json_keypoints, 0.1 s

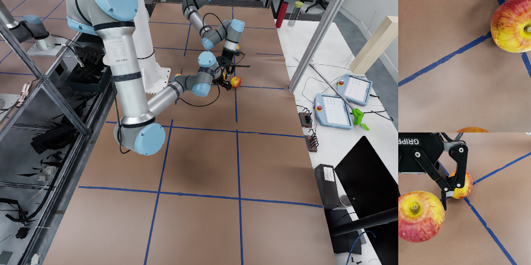R 488 -204 166, 32 38 -87, 82 -57 5, 88. L 483 -73 131, -22 -36 -91, 86 -52 0, 71. Camera 399 -1114 996, -2 57 -82, 100 6 1
{"right": {"points": [449.7, -250.3, 269.8, 443.6, -173.9, 162.9, 531.9, -235.1, 168.3]}, "left": {"points": [509.1, -30.4, 240.2, 522.0, -96.6, 131.1, 444.1, -49.5, 131.2]}}

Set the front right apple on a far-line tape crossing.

{"right": {"points": [414.2, -193.5, 276.9, 403.9, -106.9, 178.5, 495.9, -162.8, 178.6]}, "left": {"points": [509.1, -30.4, 240.3, 505.0, -86.4, 131.1, 461.1, -59.7, 131.2]}}
